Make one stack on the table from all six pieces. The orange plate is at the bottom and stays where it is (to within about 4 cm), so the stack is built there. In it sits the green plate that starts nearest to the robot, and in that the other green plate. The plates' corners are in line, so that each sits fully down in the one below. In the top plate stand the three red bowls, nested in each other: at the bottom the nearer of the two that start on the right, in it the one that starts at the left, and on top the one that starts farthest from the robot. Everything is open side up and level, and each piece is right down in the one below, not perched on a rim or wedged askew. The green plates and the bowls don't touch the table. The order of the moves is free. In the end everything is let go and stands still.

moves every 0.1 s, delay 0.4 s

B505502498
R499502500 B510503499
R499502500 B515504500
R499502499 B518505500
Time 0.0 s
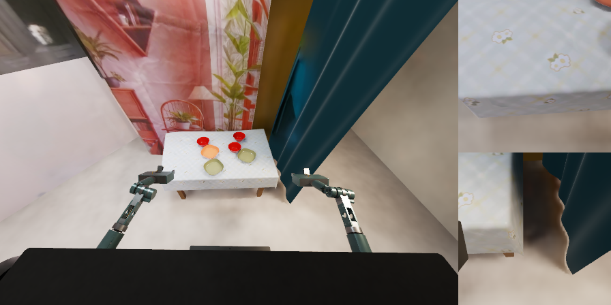C548 R608689374504568574600497497080e607643235 L401687378503567574600498497080e391643238 E500548

R499503499 B519505500
R499503500 B519505500
B519505500
B519505500
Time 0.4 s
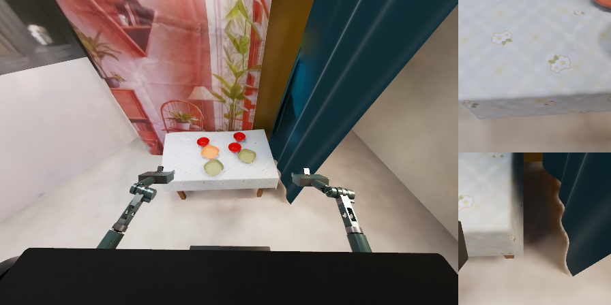C548 R609689373504568574600497497080e608643233 L402687377504567574600498497080e391643237 E500548

B519506500
B519506500
B519506500
B519506500
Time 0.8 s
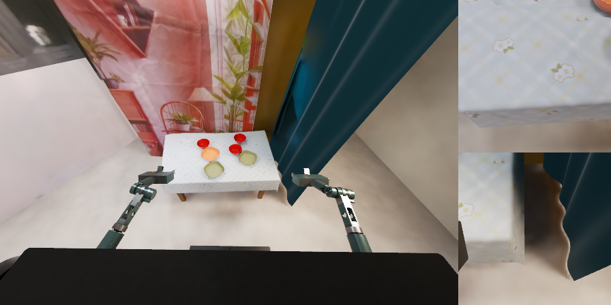C548 R604687373504568574600497498080e604640233 L397684376503567574600498497080e387640236 E500548

B519505500
B519505500
B519505500
B519505500
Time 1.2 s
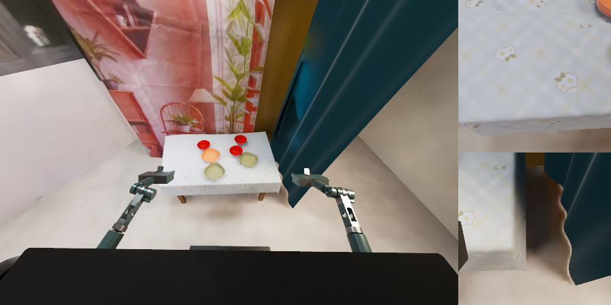C548 R606685371504568574600497498080e606639232 L399683374503567574600498498080e390639234 E500548

B519506500
B519506500
B519506500
B519505500
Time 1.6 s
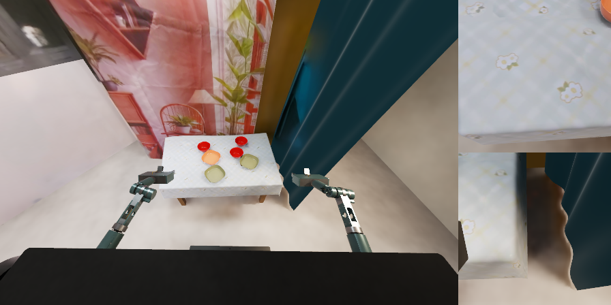C549 R610691369504568573600497497080e608644229 L403688374504567574600498496080e391644234 E500548

B519505500
B519505500
B519505500
B519506500
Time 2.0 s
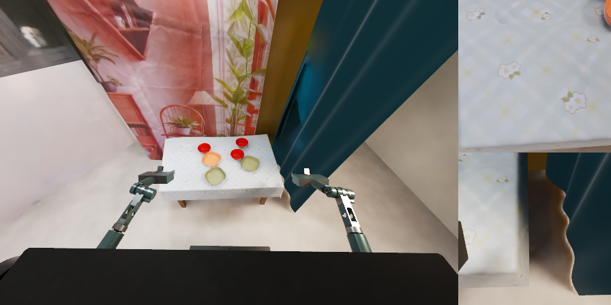C549 R609689370505568573600497496080e607643231 L403687376504567574600498496080e391643236 E500548

B519506500
B518506500
B518505500
B518505500
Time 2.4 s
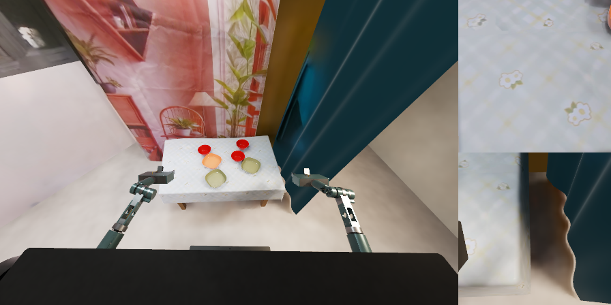C548 R609690373504568573600497496080e607643234 L402687378504567574600498496080e390643239 E500548

B519505500
B519505500
B519506500
B519506500
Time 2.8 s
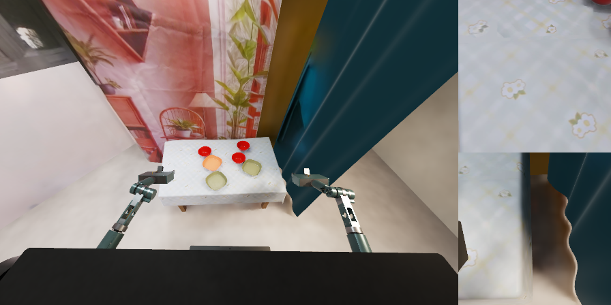C549 R611695372504568574600497497080e610649233 L404693375503567574600498497080e394649236 E500548

B519506500
B519505500
B519505500
B519505500
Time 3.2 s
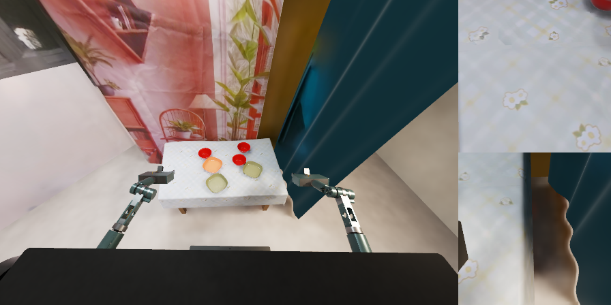C549 R612695374503568574600497498080e612649234 L405692375503567574600498498080e396649236 E500548

B519505500
B519506500
B519506500
B519506500
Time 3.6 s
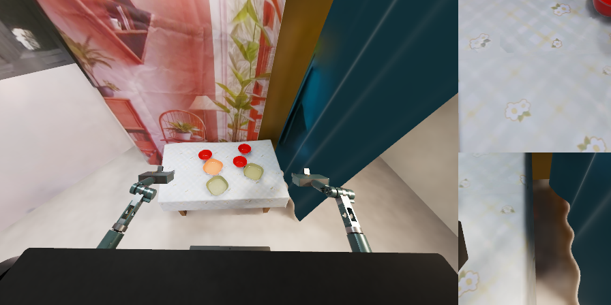C548 R611691375504568573600497497080e610644235 L404688378503567574600498497080e394644239 E500548

B519505500
B519505500
B519505500
B519505500
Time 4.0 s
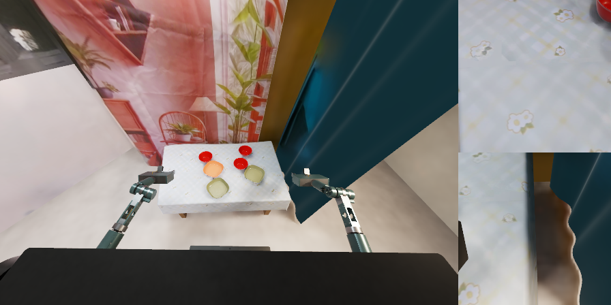C548 R610691370504568574600497497080e609644231 L403688373503567574600498497080e392644233 E500548

B519506500
B519506500
B519506500
B519505500
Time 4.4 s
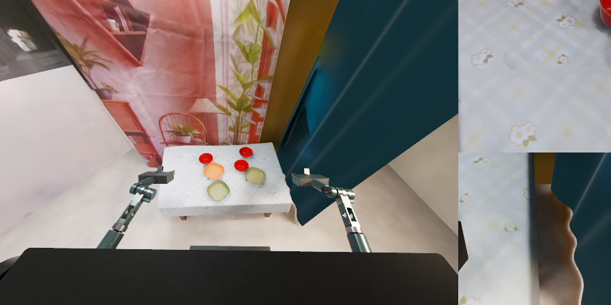C548 R605687375504568573600497497080e604641236 L398684379503567574600498497080e387641239 E500548

B519505500
B519505500
B519505500
B519506500
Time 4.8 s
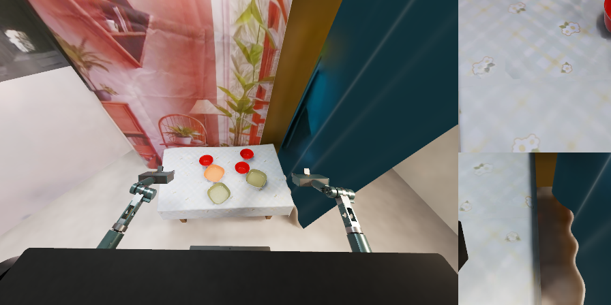C549 R610692373504568573600497497080e609646234 L403690377503567574600498497080e392646238 E500548

B519506500
B519506500
B519505500
B519505500
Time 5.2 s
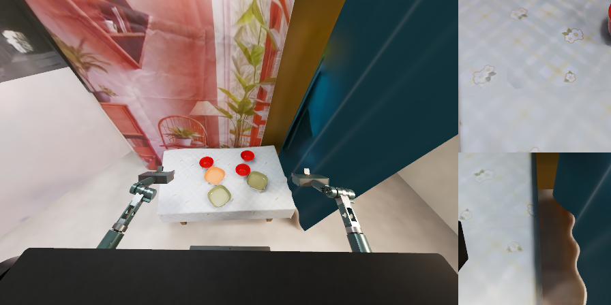C548 R607690373503568574600497498080e607643234 L400687376503567574600498498080e391644236 E500548

B519505500
B519505500
B519506500
B519506500
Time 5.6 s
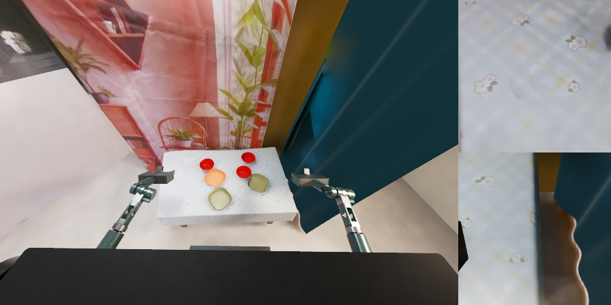C548 R610691374504568574600497498080e610644235 L403688377503567574600498497080e393644237 E500548

B519506500
B519505500
B519505500
B519505500
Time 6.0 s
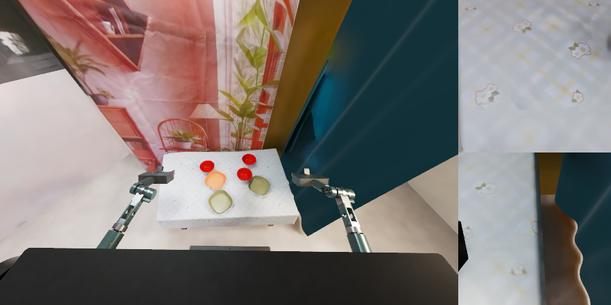C549 R607690374503568574600497498080e607643235 L400687377503567574600498498080e390644237 E500548

B519505500
B519506500
B519506500
B519506500
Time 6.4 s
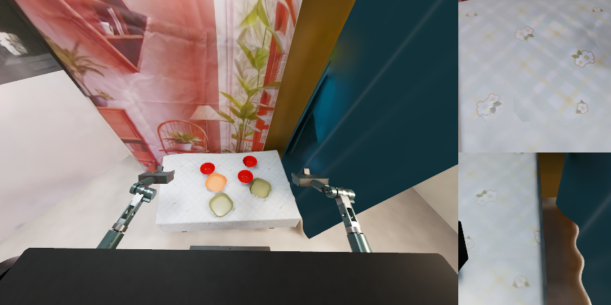C549 R610692372504568573600497497080e610646232 L403690375503567574600498497080e393646236 E500548

B519505500
B519505500
B519505500
B519506500
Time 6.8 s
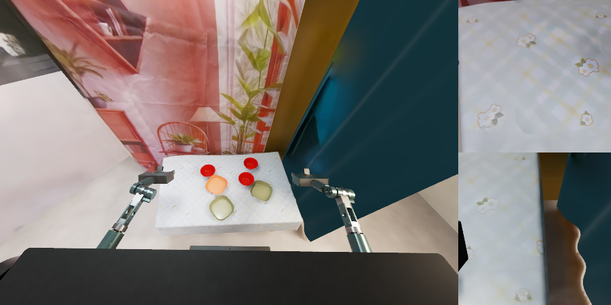C549 R609693374504568574600497497080e609646234 L402690377503567574600498497080e392647238 E500548

B519506500
B519506500
B519505500
B519505500
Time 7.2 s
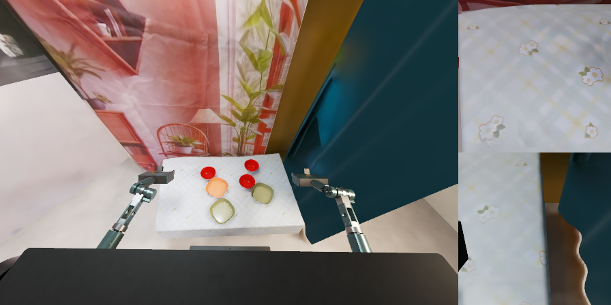C548 R611686377505568573600497496080e609640238 L404683383504567574600498496080e392640244 E500548

B519505500
B519505500
B519506500
B519506500
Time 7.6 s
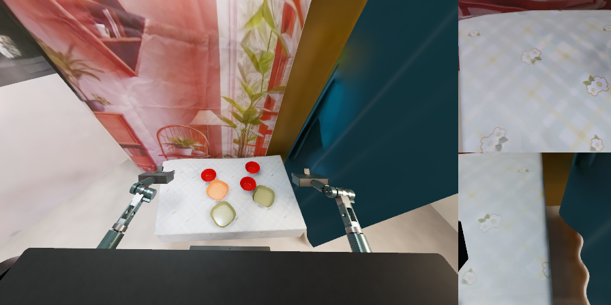C549 R607691368503568574600497498080e607644228 L400688369503567574600498498080e390644230 E500548

B519506500
B519505500
B519505500
B519505500
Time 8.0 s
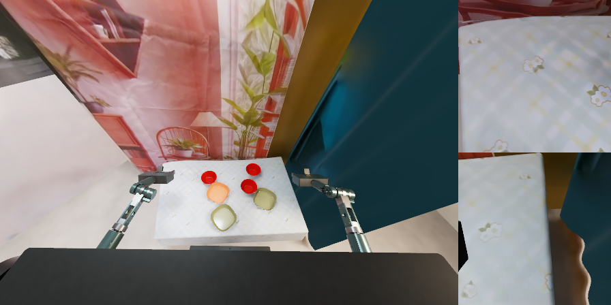C548 R611689374503568574600497499080e613643234 L404687374502567574600498498080e396643235 E500548

B518505500
B518506500
B518506500
B519506500
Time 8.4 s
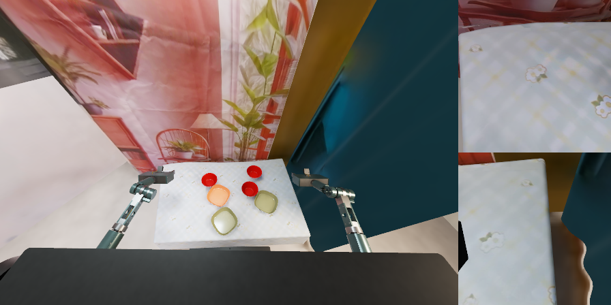C548 R611690376504568573600497497080e610644236 L404688380503567574600498497080e393644240 E500548

B519505500
B519505500
B519505500
B519505500
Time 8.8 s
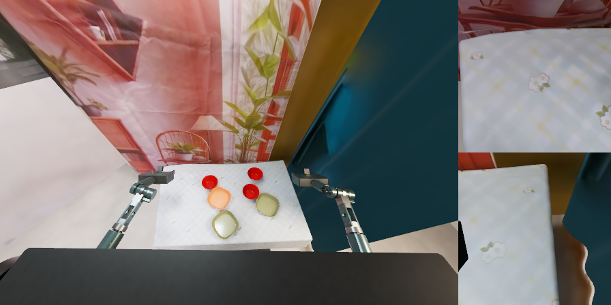C548 R610692376503568574600497498080e611645236 L403689377502567574600498498080e394646238 E500548

B514504500
B509503500
B505502500
hold
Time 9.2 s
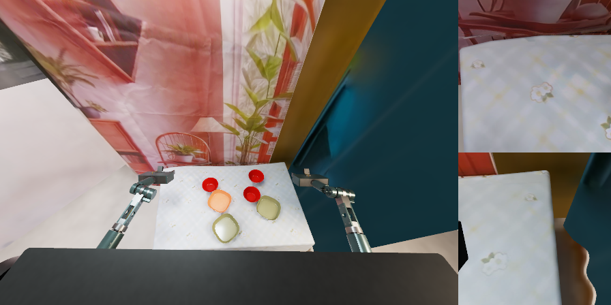C548 R608689374504568573600497497080e608643234 L401686378503567574600498497080e391643238 E500548

hold
hold
hold
R496501496498501501500 L503501496499499499500
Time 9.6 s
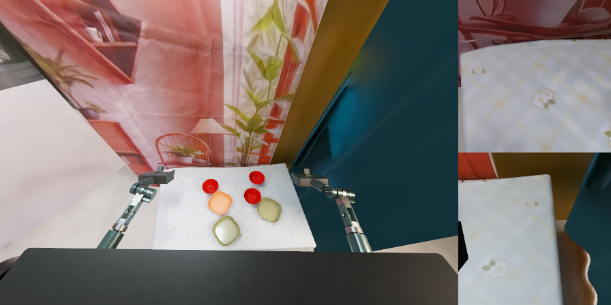C548 R612690371504568573600497497080e611643231 L405687375503567574600498497080e395643236 E500548

R493503491496502502500 L508502493498498499500
R482507476489506507500 L523505479495496497500
R470511462483509512500 L538508466491494494500
R462512454480511514500 L548510459489492492500
R460514450478513514500 L551510456489491491500e529499481
R459514449477513515500 L552510455489491491500e518498483
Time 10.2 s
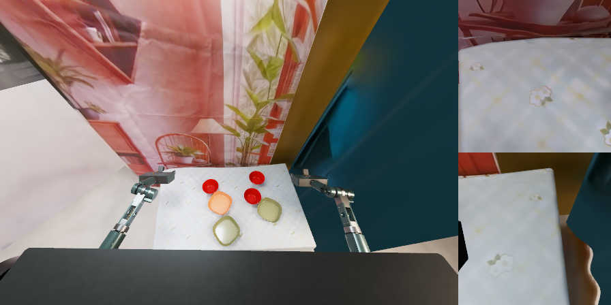C548 R611690369504570572600499496080e609643231 L407687374503568574600498498080e396644235 E500548

R458514449477512516500 L553509455488492492500
R462512454479511514500 L553510455488492492500
R466511457481511512500 L552510456489492492500e519495485
R478507474488507508500e500500499 L552510455488492491500e510497488
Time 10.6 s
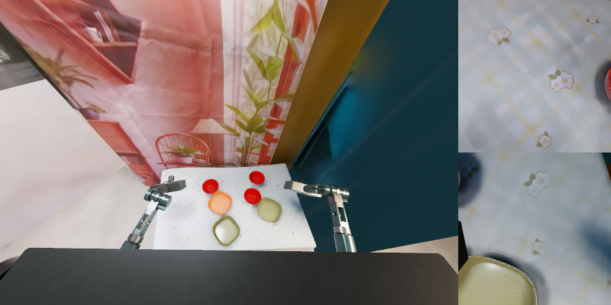C548 R594697347497590543595516474080e593643231 L427691354502580561598487513080e413643226 E500548

R489504488494503504500e512502500 L551510455488492492500
R498502495 L552510454488491492500
L551510454488491492500e512495489
L552510454488491492500e500499494
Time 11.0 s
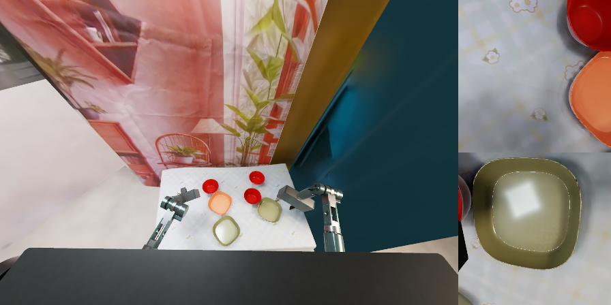C548 R578702328482597516585524453080e582642232 L449696335505589545594480529080e424641219 E500548

Re510502499 L551509457489493492500
Re512502499 L547508459490493493500
L542508462490493494500e498501500
L528506474493496496500e491505505
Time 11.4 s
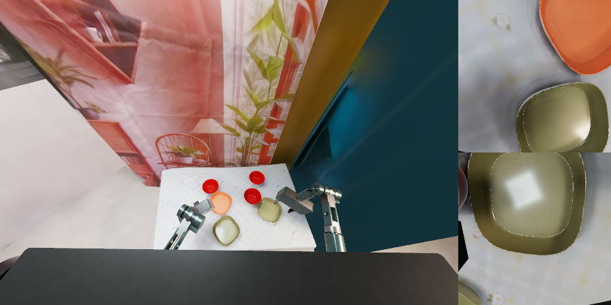C548 R577703325481597513583523450080e584643231 L471700314511595529585476546080e432638214 E500548

L513502489497498498500
L505501496
Le494503503
Le493503504
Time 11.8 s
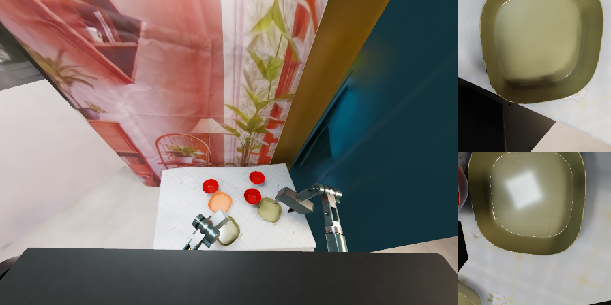C548 R577703325481597513583523450080e587643231 L490703297518597515578476558080e433637212 E500548

hold
hold
hold
R501504499500500500460 L498503499500500500460
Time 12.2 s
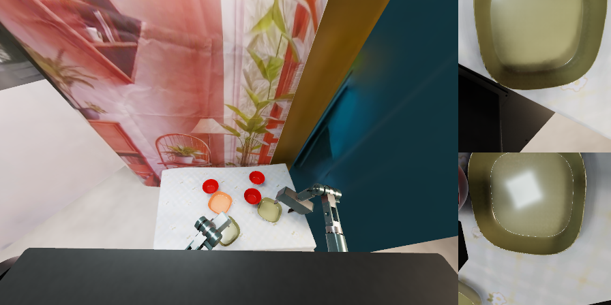C548 R577703325481597513583523450080e587643231 L492704294519597513576477560080e431638213 E500548

R502507498500500500460 L496506499500500500460
R506521493500500500472 L490519495501501500471e470510507
R510534488500500500486 L484530491501501500486e457512508
R512537485499500500494 L478534491500501501495
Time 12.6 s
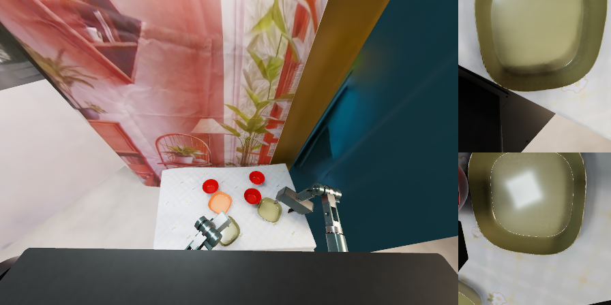C548 R577703325481597513583523450069e587643231 L492704295519597514576477560069e429639214 E500548

R512537486 L480534491
R508524491 L486522493e475504505
R504512494 L493511495e477505510
R502505498 L496505499
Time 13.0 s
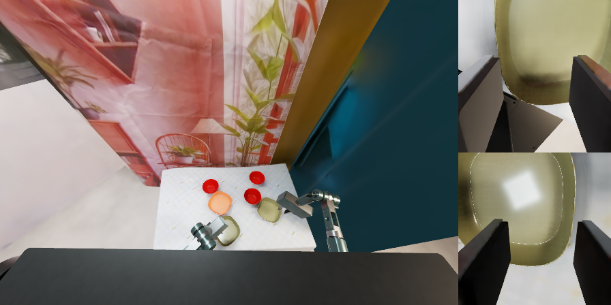C548 R580713323480597513583524450032e589643228 L487713292520597514577476559033e419642216 E500548

R501502499 L498501500
L500500500
hold
hold
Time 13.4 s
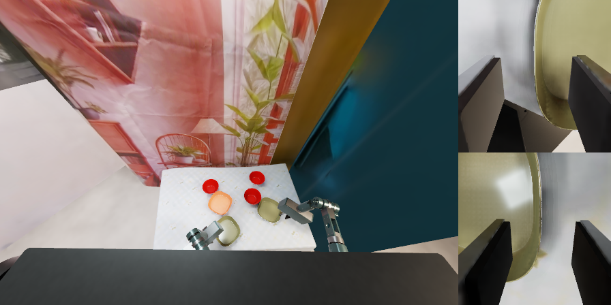C548 R583722319480597512583523450031e590643225 L482721290519597514577477560032e411643217 E500548

L502506501
L504512501501499501500
L504518501
L505522502e495503516
L502517503e492503517
L501510503
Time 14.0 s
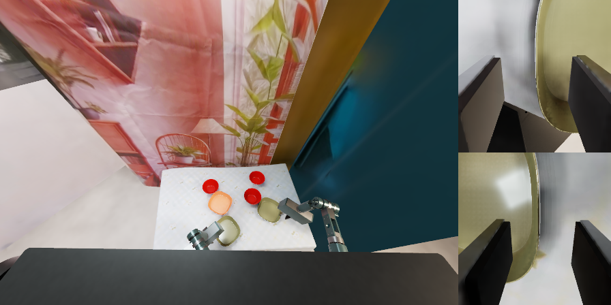C548 R583722319480597512583523450031e590643225 L483723290519597514577477559032e410643218 E500548

L501505501
hold
hold
hold
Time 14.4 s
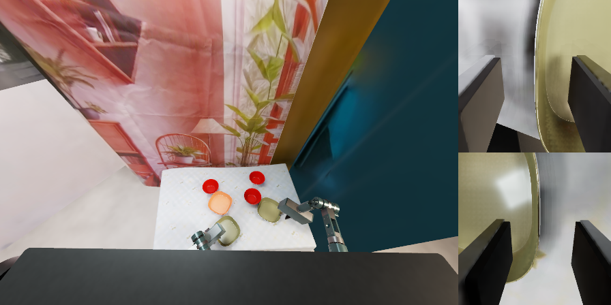C548 R583722319480597512583523450031e590643225 L484730291518597515577477560032e410644222 E500548

L500500500500499500468
L500500500500499500468
L500501500500500500490
hold
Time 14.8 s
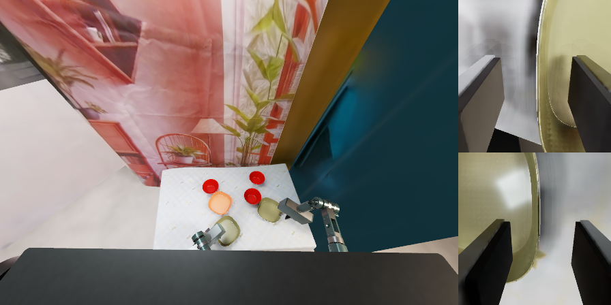C548 R583722319480597512583523450031e590643225 L484731291518597514577477560032e410644223 E500548

hold
hold
L500494499
L501488499
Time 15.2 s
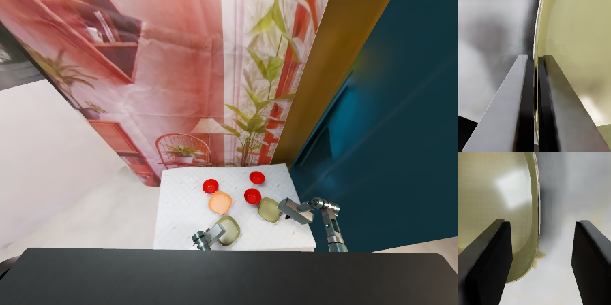C548 R583722319480597512583523450031e590643225 L485731291518597515576476560001e410644223 E500548

L501475503500499499500
L500463506500497499500
L498474523500491500500
L496488541500486500500e509502526
L494498551501484500500e507502537
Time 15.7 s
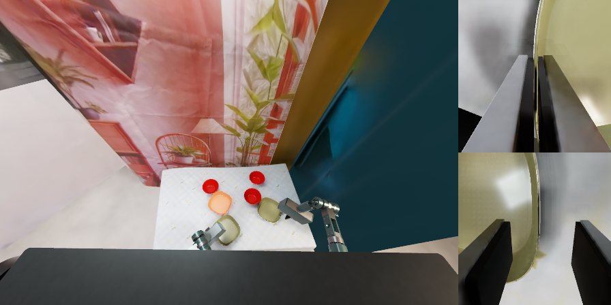C548 R583722319480597512583523450031e590643225 L484727291518597515576477561001e410644223 E500548

L494503558501484499500
L495505554501485499500
L495504550501486500500
L498502532500491500500e496498534
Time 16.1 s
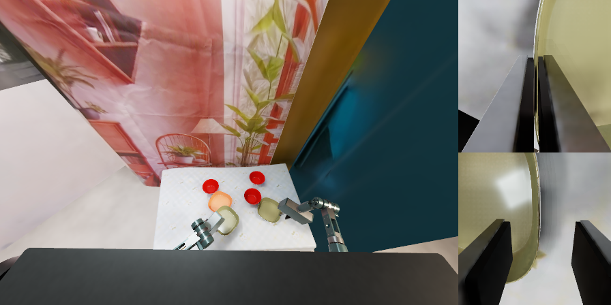C548 R583722319480597512583523450031e590643225 L484718300517597516568477570001e413644226 E500548

L500500517500495500500e486499528
L499500508
L499500503
hold
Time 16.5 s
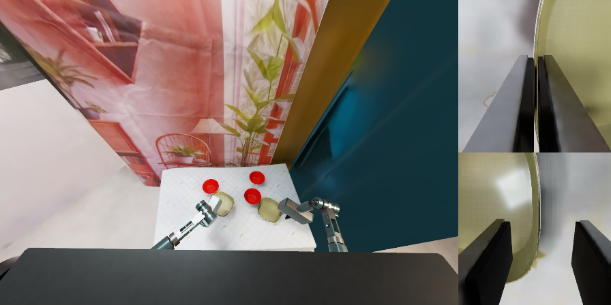C548 R583722319480597512583523450031e590643225 L482721322513597520550476583001e419643240 E500548

hold
hold
R498506502 L500503499
R497511504 L499506498501499500500
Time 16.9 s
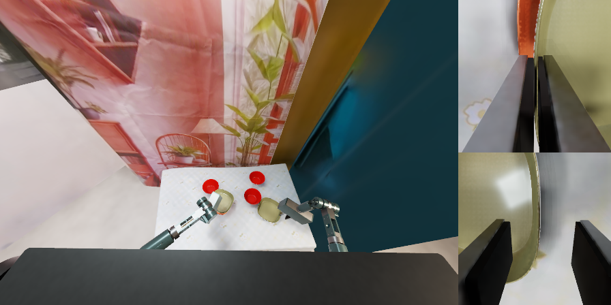C548 R583722319480597512583523450031e590643225 L482721326512597521546476585001e416643247 E500548

R496517503 L499511498
R495521503 L500514497500499500500e489500512
R496516502 L499512499e487499515
R497511501 L497511501
R498505500 L499507500
L500505499
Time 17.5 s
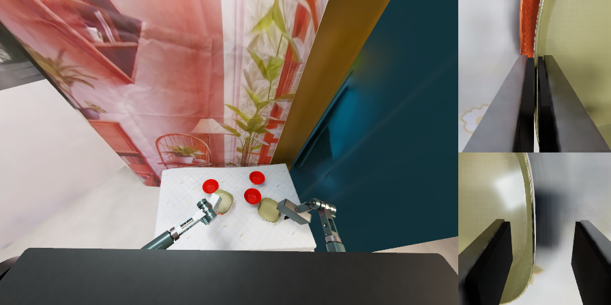C548 R582728320481597513583523450031e590643227 L482724326512597522545475586001e415643247 E500548

L500502500e495499508
Le495499508
hold
hold
